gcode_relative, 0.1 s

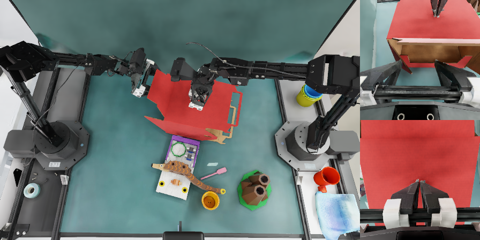R 142 -44 139, 7 27 -96, 97 -23 1, 0. L 215 82 105, -20 -88 -43, -97 23 0, 64. Camera -304 -1 906, 42 1 -91, 0 -100 -1

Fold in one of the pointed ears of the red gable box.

T2 G91 G1 X-4.8 Y-7.4 Z0.1 A0.0 B0.0 C0.0 S65.2
